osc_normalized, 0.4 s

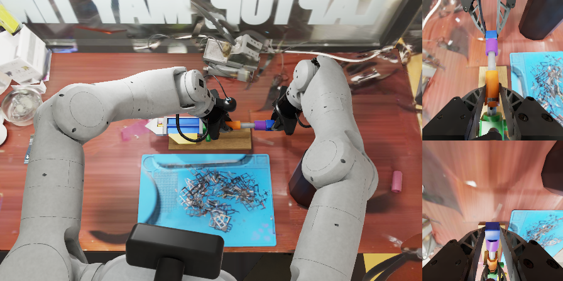R 551 -151 82, -7 29 -96, -98 -20 1, 26. L 525 -25 87, 14 -46 -87, -98 -20 -6, 26. Camera 0 -62 1121, 41 7 -91, 17 -98 0

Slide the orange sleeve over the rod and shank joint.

[0.000, -0.002, 0.002, 0.000, 0.000, 0.000, 1.00, -0.011, 0.024, 0.005, 0.000, 0.000, 0.000, 1.00]
